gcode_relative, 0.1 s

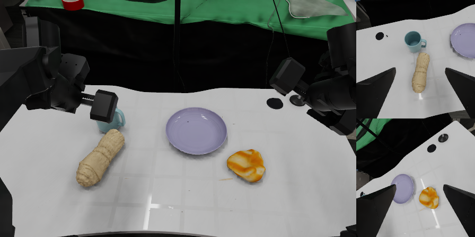R 304 -208 264, 66 7 -75, -41 -80 -44, 81. L 337 270 240, 54 -4 -84, -24 -96 -11, 86. Camera -106 77 668, 68 -4 -73, -6 -100 0

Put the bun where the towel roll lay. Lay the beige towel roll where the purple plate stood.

T1 G91 G1 X-10.3 Y6.6 Z-22.9 A5.1 B3.0 C-5.7 S76.5
T2 G91 G1 X-2.9 Y2.9 Z-25.8 A0.2 B3.0 C-2.5 S86.0
